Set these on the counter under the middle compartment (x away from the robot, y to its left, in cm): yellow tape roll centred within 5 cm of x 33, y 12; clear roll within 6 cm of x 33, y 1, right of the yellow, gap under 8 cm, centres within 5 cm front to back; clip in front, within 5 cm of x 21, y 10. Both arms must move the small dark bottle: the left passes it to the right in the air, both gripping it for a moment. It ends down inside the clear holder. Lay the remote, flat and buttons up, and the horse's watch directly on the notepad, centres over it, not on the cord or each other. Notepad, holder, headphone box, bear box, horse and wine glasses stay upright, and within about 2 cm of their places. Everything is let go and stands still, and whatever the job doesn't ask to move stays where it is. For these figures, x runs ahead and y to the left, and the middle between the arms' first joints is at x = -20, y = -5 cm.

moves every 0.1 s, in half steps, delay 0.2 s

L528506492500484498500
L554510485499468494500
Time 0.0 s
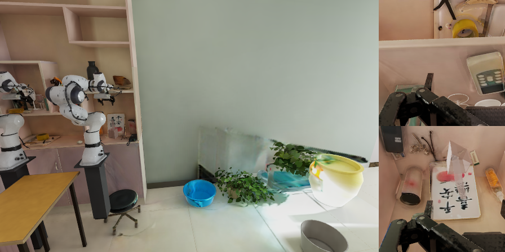C517 R301580688493589545401499488088e303534538 L123578666495588547401501486088e152537518

L572516479499460494494
L564516479501460494494
L565518481503462495493
L567520482503462495500
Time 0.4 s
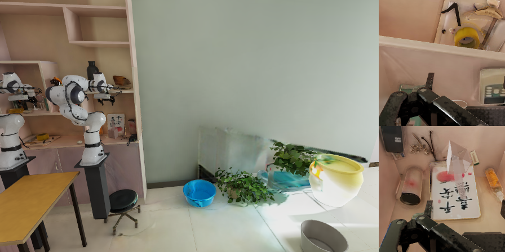C517 R301580688493589545401499488088e303534538 L135580663487589545407506463081e157540515

L565524481503462495495
L563526483503462495500
L563530485505462495495
L560532486508462493500
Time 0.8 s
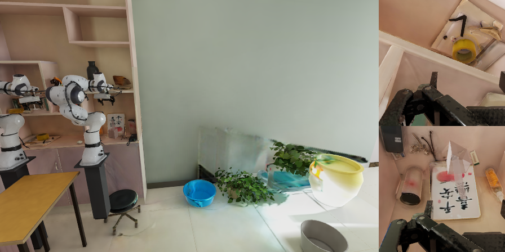C517 R301580688493589545401499488088e303534538 L150586659478588542424512436075e164547512

L559538490510462494495
L557540490510464494500
L555544491511464496495
L553546493511464494500
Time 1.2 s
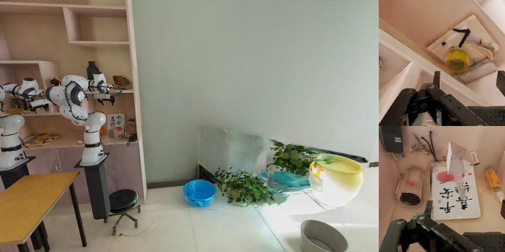C517 R301580688493589545401499488088e303534538 L160592657471587541442519420070e169551511

L550552495513464495495
L547552498514464493500
L542556503516466493494
L540560507516466493500
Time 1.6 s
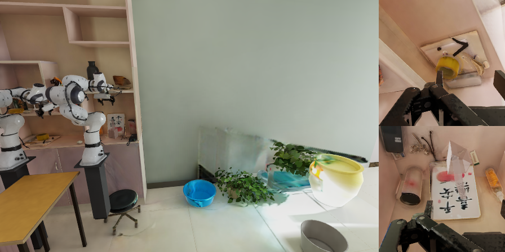C517 R301580688493589545401499488088e303534538 L171602656464584541466529410064e174554511

L533564509518466494494e543524507
L530564511518468494500e547528508
L523564515520468492495
L519566516521468490500
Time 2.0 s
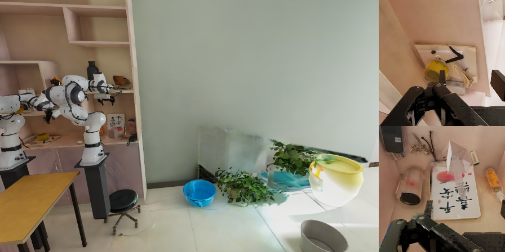C517 R301580688493589545401499488088e303534538 L178615657459581541491541409058e181558512

L510570519521470488495
L507570522521470488500
L498568528521472486494
L494568529521472486500
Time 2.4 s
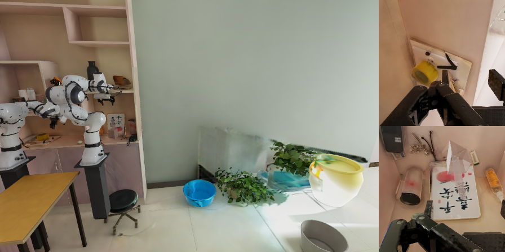C517 R301580688493589545401499488088e303534538 L180628660455578544515555418052e190562515

L485564532522472484494e554524532
L483562533522472484500e556528535
L478558536520474482495
L472556537520474482500
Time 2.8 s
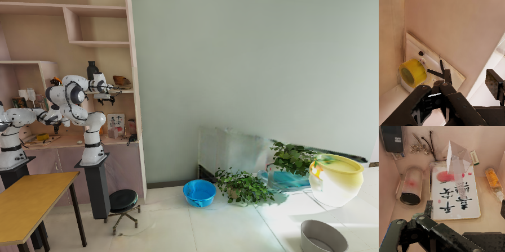C517 R301580688493589545401499488088e303534538 L177641666455576546538563433046e200565522

L465550538521474480495
L465548539521474480500
L461544541519476480500
L458542542519476478500e554514579
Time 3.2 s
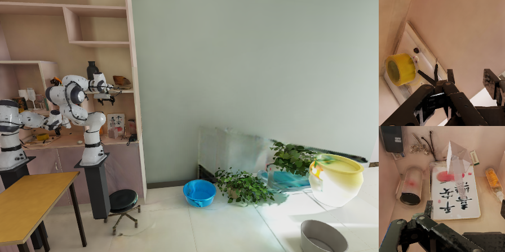C517 R301580688493589545401499488088e303534538 L169652675456575549561565455040e212568536

L454536543519476478500e551514585
L452532543519476478500
L450526542519478478500
L448524544520478476500
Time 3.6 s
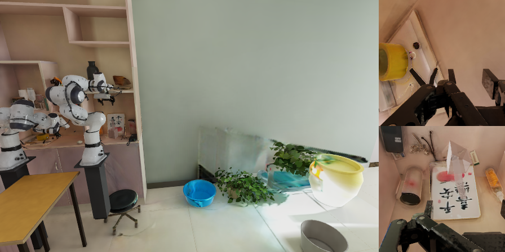C517 R301580688493589545401499488088e303534538 L160658682459575551576559474040e221570549

L448522544520480476500
L448520542520480476500
L446516542520482476500
L446514542520482476500
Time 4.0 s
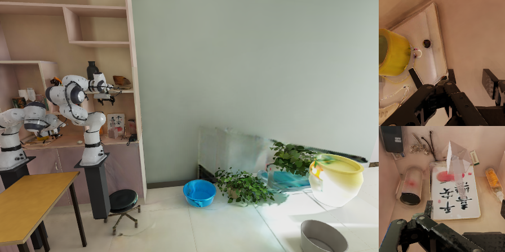C517 R301580688493589545401499488088e303534538 L148663691464575556590544499040e227579566

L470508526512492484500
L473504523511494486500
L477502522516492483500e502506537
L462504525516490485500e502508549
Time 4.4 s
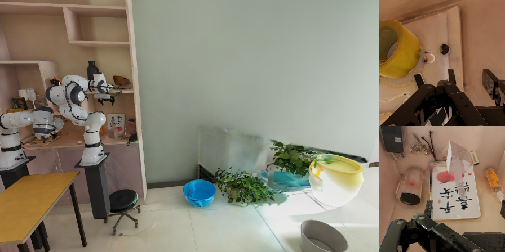C517 R301580688493589545401499488088e303534538 L140664697469573561594531510040e229586576

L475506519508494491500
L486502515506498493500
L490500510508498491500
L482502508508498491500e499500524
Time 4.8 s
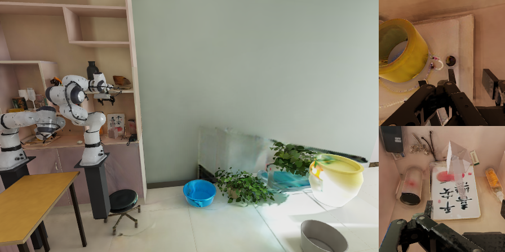C517 R301580688493589545401499488088e303534538 L135665701472571564596523517040e229587582

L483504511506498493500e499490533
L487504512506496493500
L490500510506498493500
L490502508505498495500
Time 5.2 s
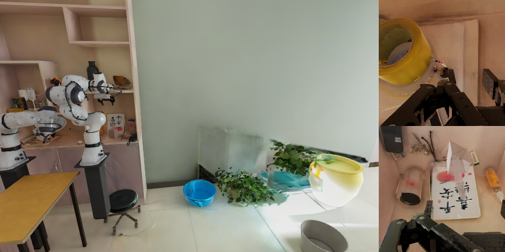C517 R301580688493589545401499488088e303534538 L132665703474570567596517520040e229587586

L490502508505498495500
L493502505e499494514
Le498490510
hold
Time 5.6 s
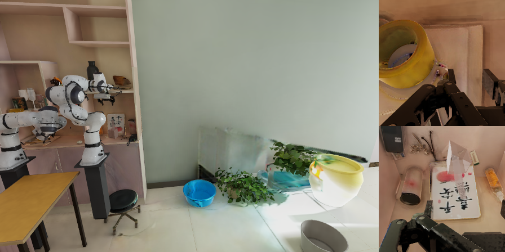C517 R301580688493589545401499488088e303534538 L130666704475569568597514521040e229587588

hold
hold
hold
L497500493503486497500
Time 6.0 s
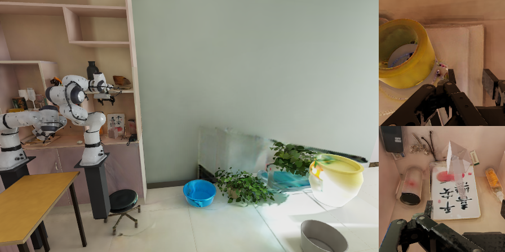C517 R301580688493589545401499488088e303534538 L130666704475569568597514521040e229585589

L493500486506470491500
L493502484504466491500
L495502487502470490500
L490502490502478492500e495480515
L492504488504478493500e496484509
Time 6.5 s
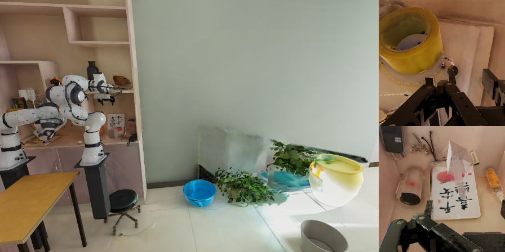C517 R301580688493589545401499488088e303534538 L129665701465568565590506542040e228580590

L493502486504476493500
L497502487501478494500
L498500498499488496500
L496502501
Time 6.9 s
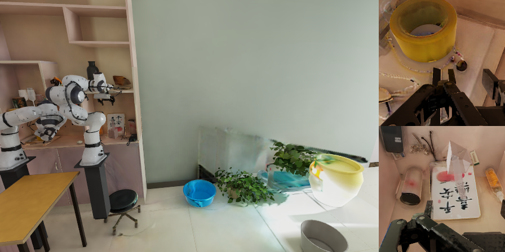C517 R301580688493589545401499488088e303534538 L128665698459568561583500556040e227575593

Le503514497
Le504514491
hold
hold
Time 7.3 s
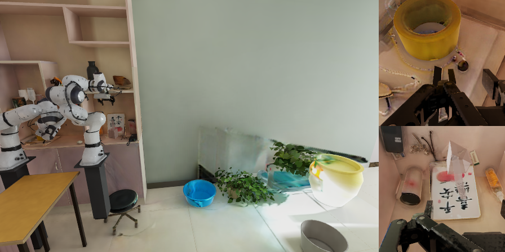C517 R301580688493589545401499488088e303534538 L128666698458568560582500557040e226573595

hold
hold
hold
hold
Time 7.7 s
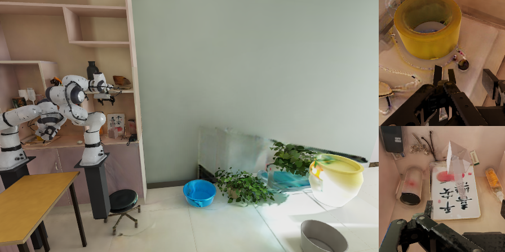C517 R301580688493589545401499488088e303534538 L127666698458569560582500557040e227575595

hold
L492510510500506500495
L485520521500512500495
L478522524502512500500
L487512514502506500500e507550497
L498508510502504500500e503534495
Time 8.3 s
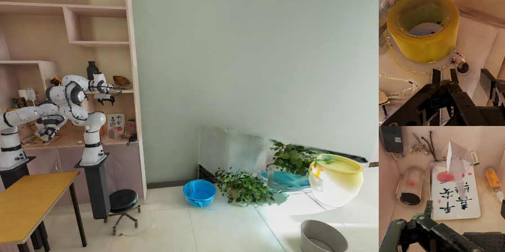C517 R301580688493589545401499488088e303534538 L124669702462569562585500552035e227580595

L498506510502506500500
L492510510
L489510512500504502500
L496506507
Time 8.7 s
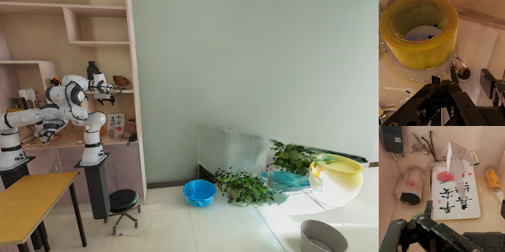C517 R301580688493589545401499488088e303534538 L124670703464568563587500550035e228585596

L496506509
L492506509
L492508510
L494506507502500500465
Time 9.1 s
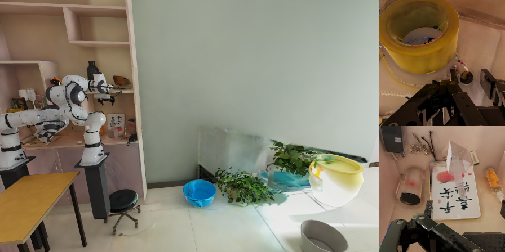C517 R301580688493589545401499488088e303534538 L123671705464569563587501549035e228588598

L500502502502500500465
L502500500500500500469e500498500
L500500500500500500479
L498500500500500500483
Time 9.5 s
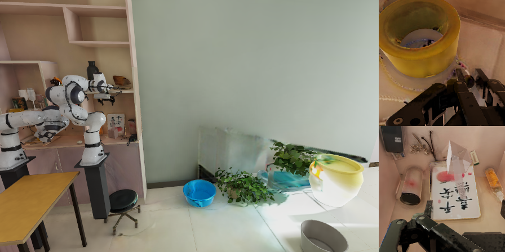C517 R301580688493589545401499488088e303534538 L123672706464568564587500549017e227589599

L498500500500500500483
L500500500500500500483
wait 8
L510482490501504504490
L521464480501508506490
L538458474499516512490
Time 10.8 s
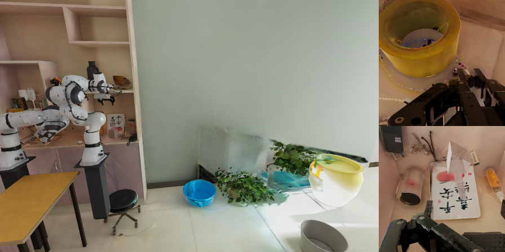C517 R301580688493589545401499488088e303534538 L123670705464568564588502547017e228588595

L545468473497522516490
L547478480498526520490
L549482482497528522490
L553486483499530524490
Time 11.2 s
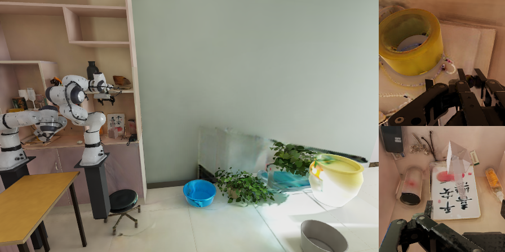C517 R301580688493589545401499488088e303534538 L131664701467565568593512534017e229588583

L553484481499530524490
L551482480499532524490e489520418
L551482480497532524490e485510425
L551482482497530522490
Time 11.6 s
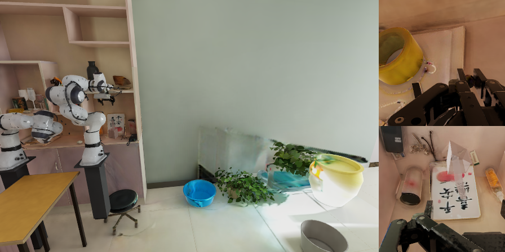C517 R301580688493589545401499488088e303534538 L144661697473561575594532509017e228593564

L553482483497530524490
L553480483499530524490
L553480483499530524490
L553480483497530524490e474500439
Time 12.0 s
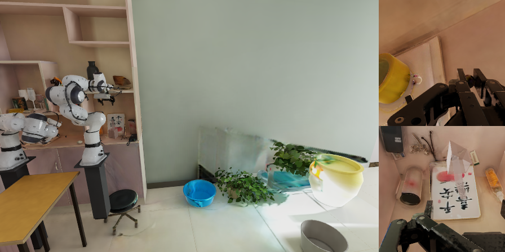C517 R301580688493589545401499488088e303534538 L156657694480558579587547487017e223595550

L552480485497530524490e476490450
L554478485497530524490
L555478483497530524490
L555476481497530524490
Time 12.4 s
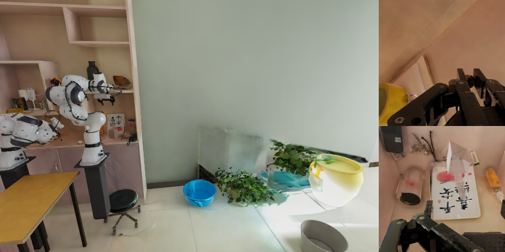C517 R301580688493589545401499488088e303534538 L166654691487557581574560470017e218596539

L555474483497530522490e472482457
R491504496498498508500 L554474485497530522490e478470469
R482506490497496516500 L554476487495530523490
R467510483496490528495 L556472486497530524490
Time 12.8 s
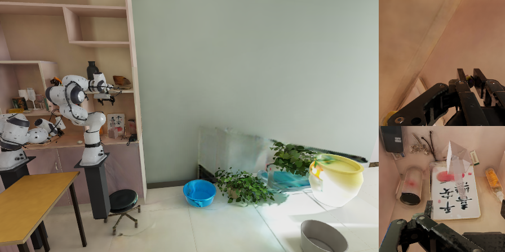C517 R300580688492589545401497488088e305535538 L178650688495557582554570454017e212595529

R460512477494488536495 L557472482497530524490
R455516474493486540492 L555470481497530524490e477460475
R454514476494486538500 L555470483495530523490e486444487
R452514475492486535492 L554468487495528523490
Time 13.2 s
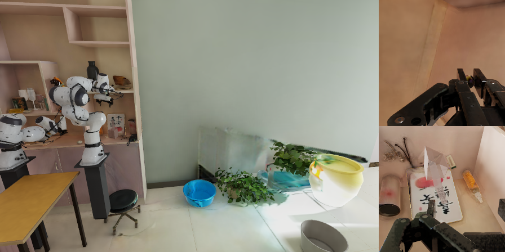C517 R293583683468586540405474482083e311537537 L190645684503559581528577442017e207589524

R453514473490486535500 L554466487495530523490
R450512475490484535492 L557466482497530524490
R450512475490484537495 L554462479495530523490e475458482
R446512474490484537492 L549458482495530523490e479444491
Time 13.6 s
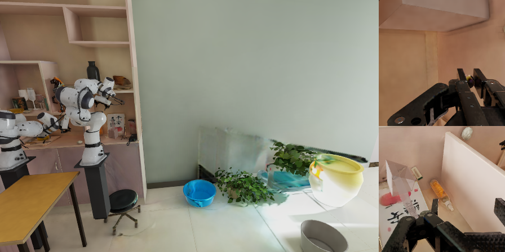C517 R283586678444577529417450475074e321539538 L202639681510563577501577437017e204581521

R446512474488484534495 L549458484493530523490
R442512473487482532492 L545454483495530523490
R440512475485482530495 L546454475495530523490
R438510476483482529491 L537446471495530522490
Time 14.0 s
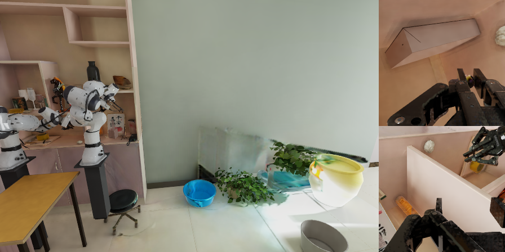C517 R269589671422561513438426472062e331539544 L214629677516569571470572437017e198573518

R438508476482482527494e533470554 L529446471495530522490
R438508476480482524490e527464563 L519444469495532522490e461464483
R437508478479482522495 L515444467495532522490e457464482
R435504478478484518491 L507442460495534522490
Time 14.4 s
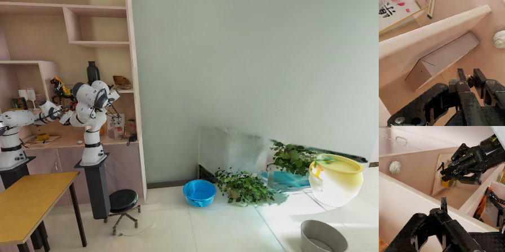C517 R258590666412547497455414476054e338535553 L220619672520572566448565445017e192569514

R435502480476486515495 L503444458496534520490
R434500482475488511500 L493446456498532518490
R434500484472490508500 L489446455498532518490
R434498486471492504500 L484450451500534518490
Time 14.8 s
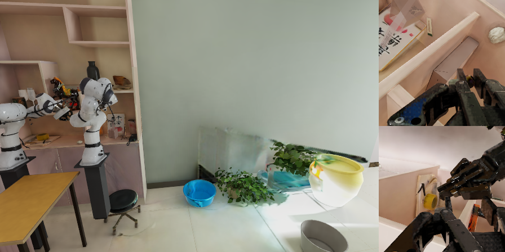C517 R244591660409535479467406488044e342528567 L221608664525577559427555459017e182564511

R439498489471494500500e476462564 L485456456501532516490
R460498495482498498500e475472540 L486474470500520510490
R468496497484500497500 L489480475500514510490
R471494494484502497500 L488480479502514511490
